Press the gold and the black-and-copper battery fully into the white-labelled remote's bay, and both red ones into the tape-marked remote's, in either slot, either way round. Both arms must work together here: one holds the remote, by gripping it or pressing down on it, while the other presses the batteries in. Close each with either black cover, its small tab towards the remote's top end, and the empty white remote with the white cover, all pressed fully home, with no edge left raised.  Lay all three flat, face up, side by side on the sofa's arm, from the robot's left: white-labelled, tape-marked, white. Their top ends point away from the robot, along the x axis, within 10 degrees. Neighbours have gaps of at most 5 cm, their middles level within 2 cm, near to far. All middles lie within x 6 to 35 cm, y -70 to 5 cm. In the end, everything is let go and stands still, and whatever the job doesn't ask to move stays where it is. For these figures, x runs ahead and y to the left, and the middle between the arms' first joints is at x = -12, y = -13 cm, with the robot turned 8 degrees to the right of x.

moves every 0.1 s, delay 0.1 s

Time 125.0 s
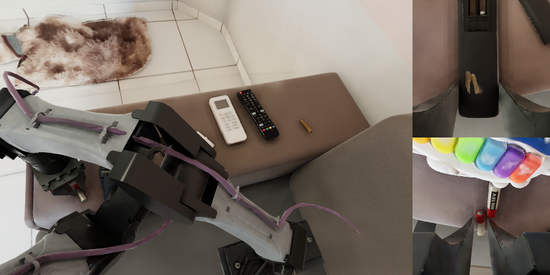C562 R451646285501600500580499560017 L481644290495568573600499507046

L500502499
L500502499
L500502499
L500502499
L500502499
L500502499
L500502499
L500502499
R499500499500499500483 L500502499
R499499500500499500483 L500502499
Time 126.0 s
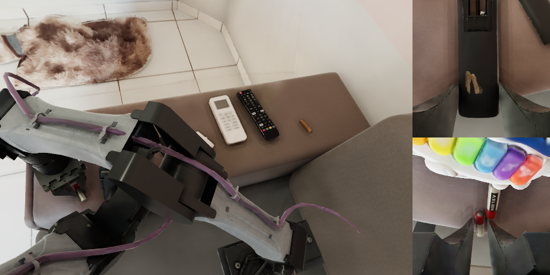C562 R451646285501600500580499560013 L481644290495568573600499507046

R499499500500499500491 L500502499
R498498500500500501491 L500502499
R497489500500500501491 L500502499
R498480500 L500502499
R497469506500501502491 L500502499
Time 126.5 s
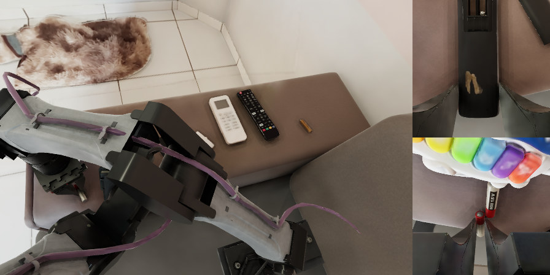C562 R452646284503600500580498560009 L481644290495568573600499507046

R496461512501503504491 L500502499
R502467533502510506491 L500502499
R508475550503517507491 L500502499
R524479572503527507491 L500502499
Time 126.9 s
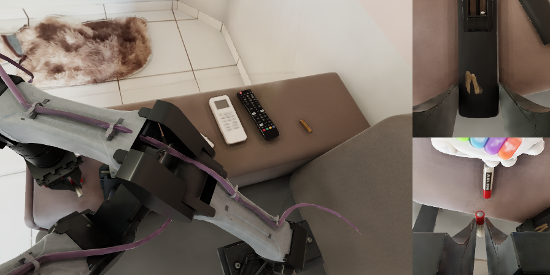C562 R452639287502600499582498558009 L481644290495568573600499507046

R536477582504533507491 L500502499
R551473570504535505491 L500502499
R559469557503534504491 L500502499
R552474535503527503491 L500502499
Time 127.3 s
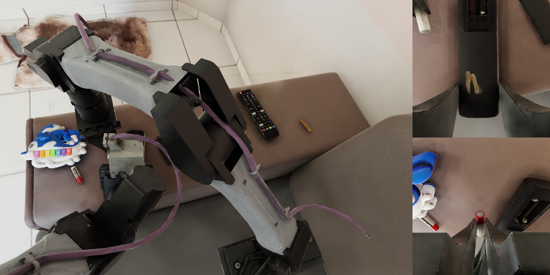C562 R467639311502600498596498528009 L481644290495568573600499507046

R540482520503520502491 L500502499
R521487507503512502491 L500502499
R509489504503507502491 L500502499
R502486506504505504491 L500502499
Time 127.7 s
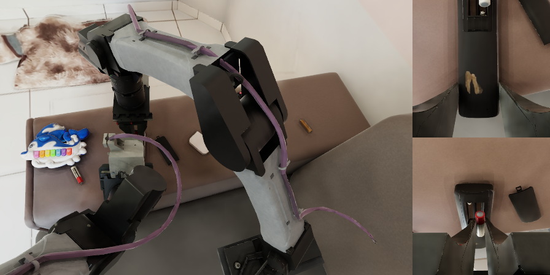C562 R480639316504600496599496509009 L481644290495568573600499507046

R500483507505504504491 L500502499
R500482507505503504491 L500502499
R500481507505503504491 L500502499
R500481507505503504491 L500502499
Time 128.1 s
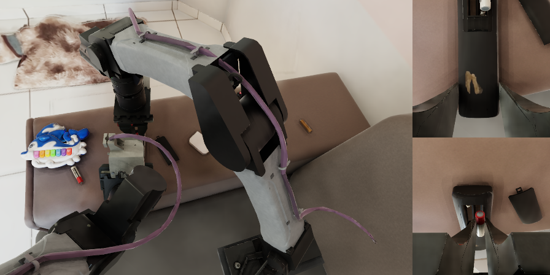C562 R480640315504600496600496508009 L481644290495568573600499507046

R500481507505503504491 L500502499
R499483507504502504491 L500502499
R500489505503501502491 L500502499
R502496503 L500502499
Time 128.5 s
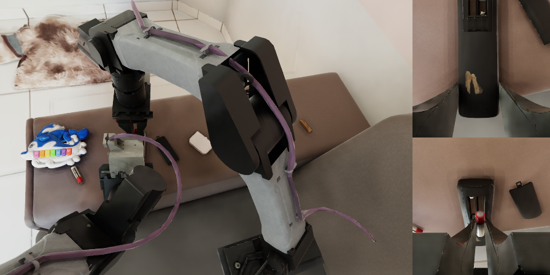C562 R480635316501600499600499507009 L481644290495568573600499507046

R502500502 L500502499
R501501502 L500502499
L500502499
L500502499
L500502499
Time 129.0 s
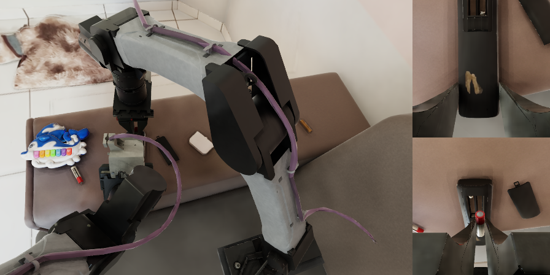C562 R480635317501600500600499506009 L481644290495568573600499507046

L500502499
R498502499503500500491 L500502499
R496503498507499500491 L500502499
R496505497514499501491 L500502499
R496504495521499501491 L500502499
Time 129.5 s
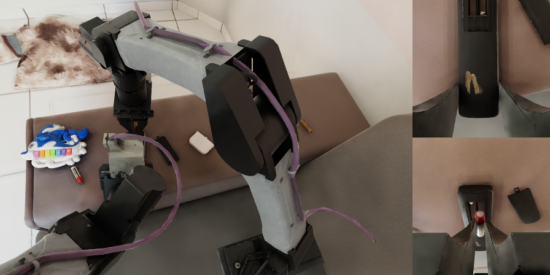C562 R480637318500600505600500506009 L481644290495568573600499507046

R497501493519499500491 L500502499
R499500494516500498491 L500502499
R501503498509501498491 L500502499
R502506498505501498491 L500502499
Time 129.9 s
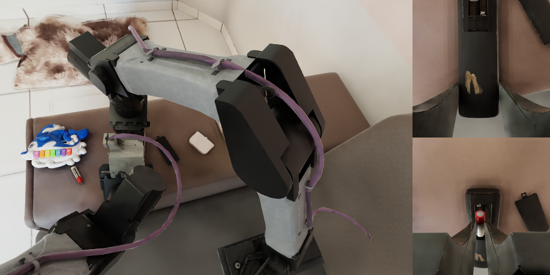C562 R478638317497597524600501507009 L481644290495568573600499507046

R500506497 L500502499
R498507496 L500502499
R497505495 L500502499
R498505494 L500502499
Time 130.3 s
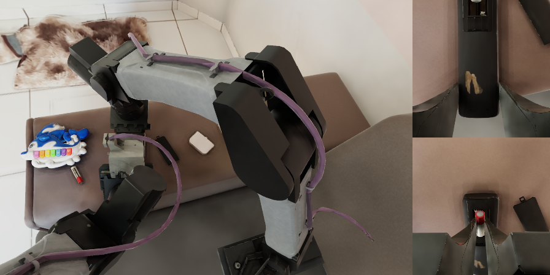C562 R478639318498596527600500506009 L481644290495568573600499507046

R499505494 L500502499
R499504494 L500502499
R498504494 L500502499
R498504495 L500502499
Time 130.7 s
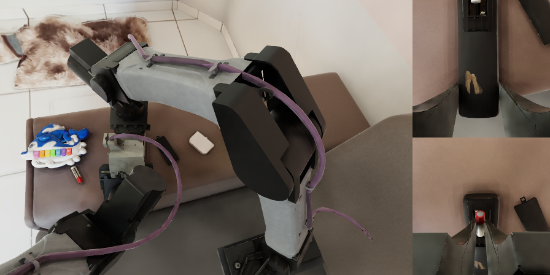C562 R478639318498596527600500506009 L481644290495568573600499507046

R499503496 L500502499
R500502498 L500502499
R501502499 L500502499
L500502499
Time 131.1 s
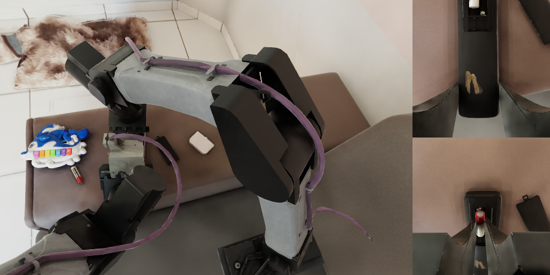C562 R477640317498596527600500507009 L481644290495568573600499507046

L500502499
L500502499
L500502499
R499501499 L500502499
R499501498 L500502499
R498501495 L500502499
R498501493 L500502499
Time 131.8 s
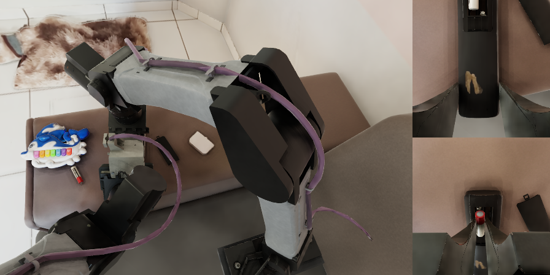C562 R477640316499596527600500507009 L481644290495568573600499507046

R498500494 L500502499
R498499496 L500502499
R499499496 L500502499
R499499496 L500502499
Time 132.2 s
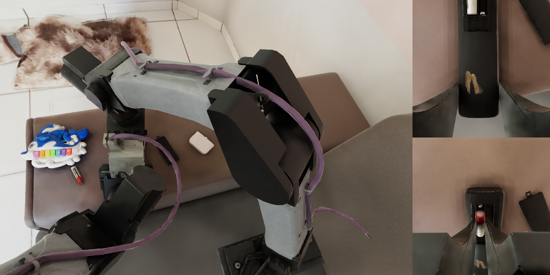C562 R477640315499596528600499507009 L480644290495568574600499507046

R499499496 L500502499
R499499496 L500502499
R499499496 L500502499
R499499496 L500502499
R499499496 L500502499
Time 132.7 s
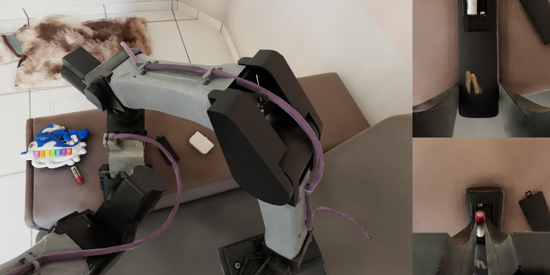C562 R477640315500596528600499506009 L480644290495568574600499507046

R499499497 L500502499
R499499498 L500502499
R499499498 L500502499
R499499498 L500502499
L500502499
L500502499
R499499499499500500514 L500502499
L500502499
L500502499
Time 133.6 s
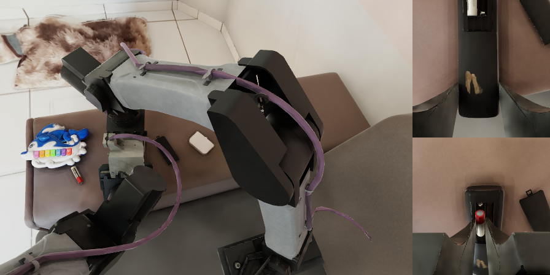C562 R477640314499596527600499507016 L480644290495568574600499507046

R501499503501500499490 L500502499
R502499505502501499489 L500502499
R502499505502501499494 L500502499
R500499505 L501502499
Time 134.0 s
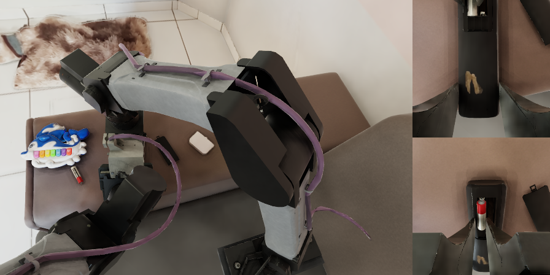C562 R476641313499597526600499507012 L480644290495568574600500507046

R500499505 L501502499
R500499505 L501502499
R500499505 L501502499
R500499505 L501502499
R498497505 L501502499
R498496504 L501502499
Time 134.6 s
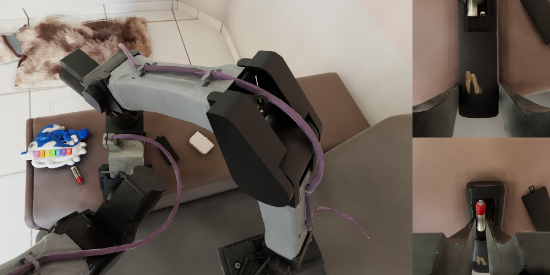C562 R476640313499596527600499507012 L480644290495568574600500507046

R499495505495500500500 L501502499
R502495506490500498500 L501502499
R501498508482500499500 L501502499
R501508506476499499500 L501502499
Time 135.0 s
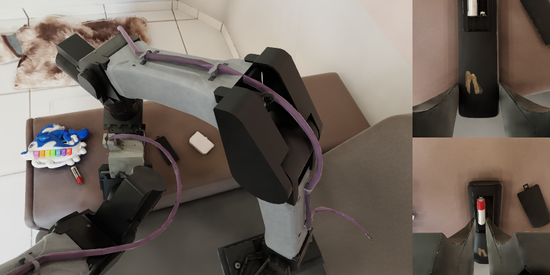C562 R476634316500597524600499505012 L480644290495568574600500507046

R500514500477497499500 L501502499
R497515496481496501500 L501502499
R495512493487496502500 L501502499
R495511493491497502500 L501502499
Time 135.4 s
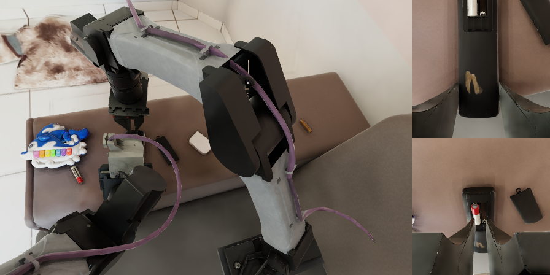C562 R478634319502600507600498503012 L480644290495568574600500507046

R498511492493497501500 L501502499
R499512493494497500500 L501502499
R500513493494497499500 L501502499
R500513493495498499500 L501502499
